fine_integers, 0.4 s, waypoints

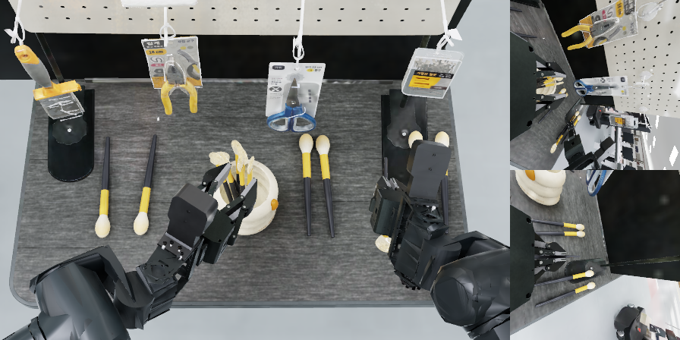R 555 -199 91, 69 7 -72, -5 -99 -14, 7. L 506 36 210, 84 -43 -33, -48 -88 -7, 35. Camera 132 -9 1143, 39 2 -92, 5 -100 0
55482,-19870,9146,-28106,1517,-11143,677,50620,3610,21005,22968,-6475,16636,3545

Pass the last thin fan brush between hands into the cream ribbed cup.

52312,-16357,13509,-27300,1681,-8634,0,48301,2832,22289,21945,-8647,18394,3622
